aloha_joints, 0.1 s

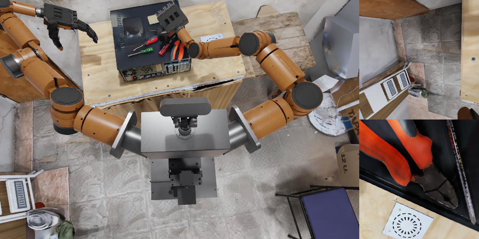R joints 2 97 130 49 6 -49 -54, 577 70 199, 6 -1 -100, -99 13 -6, 5, tips -100 -82 140, -91 -104 136, -49 -95 128, -38 -90 42, -19 -109 35. L joints -148 -22 -103 21 -83 -125 -99, 473 591 260, -51 28 -81, 61 -54 -57, 151, tips -94 47 167, -182 206 117, -158 231 115, -36 90 44, -18 109 35. Camera -262 22 1280, 27 0 -96, -4 -100 -1
[-2.575, -0.393, -1.803, 0.365, -1.456, -2.187, -1.722, 1.00, -0.094, 0.047, 0.167, -0.182, 0.206, 0.117, -0.158, 0.231, 0.115, -0.036, 0.090, 0.044, -0.018, 0.109, 0.035, 0.031, 1.690, 2.271, 0.857, 0.107, -0.847, -0.940, 0.03, -0.100, -0.082, 0.140, -0.091, -0.104, 0.136, -0.049, -0.095, 0.128, -0.038, -0.090, 0.042, -0.019, -0.109, 0.035]

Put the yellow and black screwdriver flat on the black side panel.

[-2.575, -0.393, -1.803, 0.365, -1.456, -2.187, -1.722, 1.00, -0.093, 0.046, 0.167, -0.181, 0.206, 0.118, -0.158, 0.231, 0.115, -0.036, 0.090, 0.044, -0.019, 0.110, 0.035, 0.023, 1.692, 2.267, 0.857, 0.102, -0.854, -0.933, 0.03, -0.100, -0.083, 0.140, -0.091, -0.104, 0.136, -0.049, -0.095, 0.127, -0.038, -0.091, 0.041, -0.019, -0.109, 0.035]
